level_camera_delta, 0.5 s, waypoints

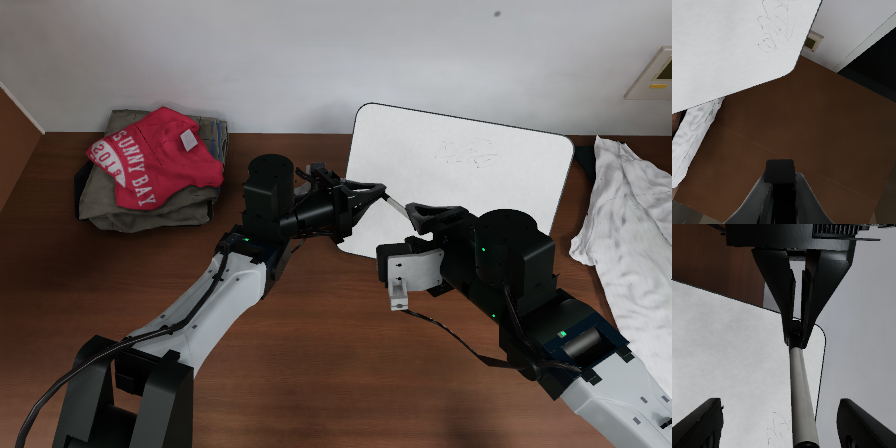R 108 524 291, -45 45 77, -7 -88 47, 56. L 61 555 369, 89 17 41, -4 -89 46, 12. Camera 811, 0 87 49, 100 0 0

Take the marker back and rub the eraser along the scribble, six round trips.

R494494512502500502500 L500501500499500500488
